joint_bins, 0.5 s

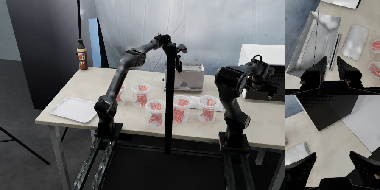R joints -35 55 -34 4 40 -6, 200 -428 193, 49 -30 -81, -52 -85 0, 100. L joints -31 133 -127 -17 65 45, 458 -29 173, 25 -42 -87, -93 -35 -10, 30. Camera -966 -34 836, 85 14 -52, 16 -99 0

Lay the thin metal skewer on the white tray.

128 128 128 128 128 128 255 138 131 126 124 123 142 78
